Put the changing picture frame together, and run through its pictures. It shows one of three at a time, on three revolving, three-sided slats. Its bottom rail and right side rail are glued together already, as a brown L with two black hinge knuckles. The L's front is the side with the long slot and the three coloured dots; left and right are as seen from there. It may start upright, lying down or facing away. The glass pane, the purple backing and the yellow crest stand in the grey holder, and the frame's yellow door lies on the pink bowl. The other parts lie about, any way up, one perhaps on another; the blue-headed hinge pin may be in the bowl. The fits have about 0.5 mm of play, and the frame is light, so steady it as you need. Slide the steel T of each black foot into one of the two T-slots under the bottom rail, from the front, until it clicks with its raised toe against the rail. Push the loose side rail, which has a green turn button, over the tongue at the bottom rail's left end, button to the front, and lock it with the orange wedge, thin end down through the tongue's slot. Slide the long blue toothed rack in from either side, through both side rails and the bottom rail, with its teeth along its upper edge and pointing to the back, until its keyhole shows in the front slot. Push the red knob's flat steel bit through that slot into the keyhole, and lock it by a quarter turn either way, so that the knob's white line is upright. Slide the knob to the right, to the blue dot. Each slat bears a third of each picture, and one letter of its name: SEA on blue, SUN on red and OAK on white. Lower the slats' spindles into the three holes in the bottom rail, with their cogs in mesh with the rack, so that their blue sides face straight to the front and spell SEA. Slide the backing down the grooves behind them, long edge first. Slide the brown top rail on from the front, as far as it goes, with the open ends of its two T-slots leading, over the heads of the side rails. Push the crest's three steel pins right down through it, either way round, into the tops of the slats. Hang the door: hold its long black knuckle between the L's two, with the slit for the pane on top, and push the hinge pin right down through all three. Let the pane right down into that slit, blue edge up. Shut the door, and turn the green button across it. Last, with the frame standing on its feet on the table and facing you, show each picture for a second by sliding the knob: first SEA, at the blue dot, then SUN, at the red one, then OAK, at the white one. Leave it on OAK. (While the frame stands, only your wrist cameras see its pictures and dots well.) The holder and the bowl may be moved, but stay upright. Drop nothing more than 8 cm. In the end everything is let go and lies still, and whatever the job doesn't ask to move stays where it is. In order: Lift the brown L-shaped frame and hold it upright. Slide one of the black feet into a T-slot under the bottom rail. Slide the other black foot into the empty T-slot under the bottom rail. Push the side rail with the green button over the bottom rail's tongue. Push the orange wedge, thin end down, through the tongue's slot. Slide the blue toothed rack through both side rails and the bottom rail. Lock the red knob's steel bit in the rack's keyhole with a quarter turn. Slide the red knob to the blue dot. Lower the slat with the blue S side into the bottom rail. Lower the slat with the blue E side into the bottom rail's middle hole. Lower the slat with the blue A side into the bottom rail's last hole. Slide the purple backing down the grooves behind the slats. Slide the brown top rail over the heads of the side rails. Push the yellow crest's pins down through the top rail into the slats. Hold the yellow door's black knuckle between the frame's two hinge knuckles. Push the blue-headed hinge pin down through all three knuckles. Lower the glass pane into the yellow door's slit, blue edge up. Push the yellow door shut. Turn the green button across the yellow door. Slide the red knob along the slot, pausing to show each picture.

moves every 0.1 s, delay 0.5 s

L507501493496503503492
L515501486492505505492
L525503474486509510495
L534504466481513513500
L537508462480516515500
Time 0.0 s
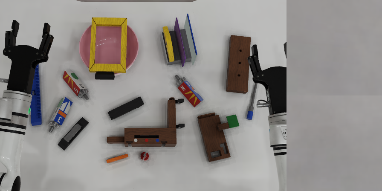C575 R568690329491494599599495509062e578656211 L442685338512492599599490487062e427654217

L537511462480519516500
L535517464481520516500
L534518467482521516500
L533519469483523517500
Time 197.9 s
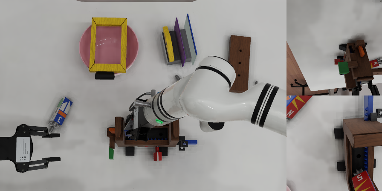C575 R493710289462593499499498400028e570619266 L459689273588546509495490599039e391626218

R500506500
R500506500
R500505499
R500505499
R500503499
hold
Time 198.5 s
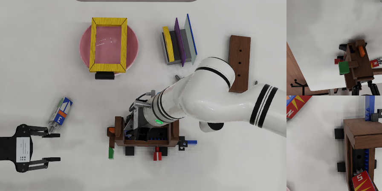C575 R493711289462593499499498400028e570619266 L459689273588546509495490599039e391626218

hold
hold
hold
hold
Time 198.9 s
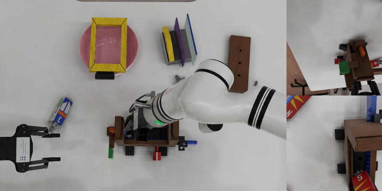C575 R493713289462593499499498400028e569620265 L459689273588546509495490599039e391627218

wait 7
R500502499499499500514 L497507503499494500505
R500502499499499500508 L494514505498488500505
R501501499499500500506 L490524508497478501500
L488530512497470501500
L485535512497467501500
L485535513496467500500
R504490501 L484536514496466500500
R509480501 L485536513496466501500
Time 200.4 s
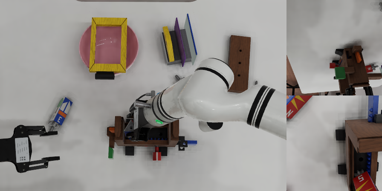C575 R493714289462593498500498400036e569620265 L457693275586547519483491598043e392628212

R510476502 L486534511496467501500
R508478501 L487532512497469500500
R504487501 L491524509498476500500
R501495501 L494517505498484500500
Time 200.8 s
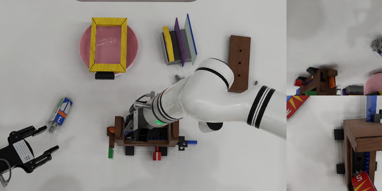C575 R493713288462592497500497400035e569620266 L450707281568550553441495580043e398634193

L497508503499492500500
L500502501
hold
hold
